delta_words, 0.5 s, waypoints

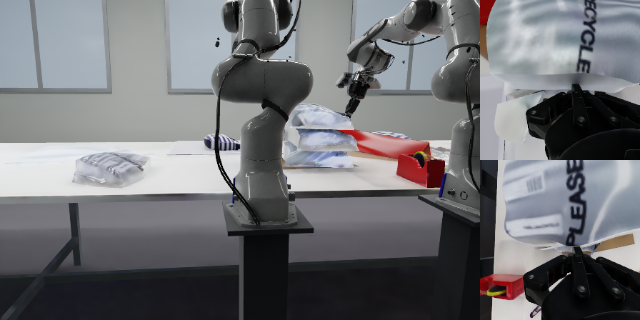R 481 121 1628, -38 88 -29, -1 31 95, 0. L 203 120 1646, 58 81 0, -1 0 -100, 0. Camera 323, 0 19 98, 100 0 0

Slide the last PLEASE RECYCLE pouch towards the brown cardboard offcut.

R right 28 up 56 near 5 tipright 1 L left 71 up 1 near 17 tipleft 1
